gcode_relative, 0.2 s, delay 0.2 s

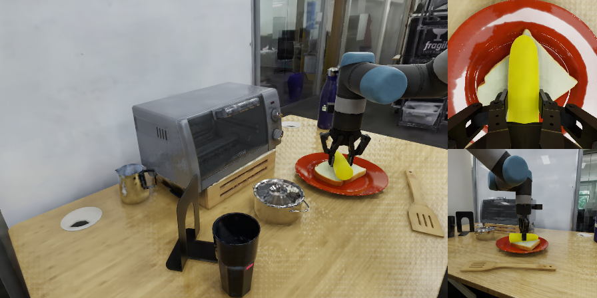R 484 -227 54, -1 0 -100, -78 -63 0, 37. Camera 168 490 423, 69 -59 -41, -65 -76 -2

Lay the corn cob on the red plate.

G91 G1 X-0.1 Y0.1 Z1.2 A-0.2 B-0.2 C0.3 S59.7
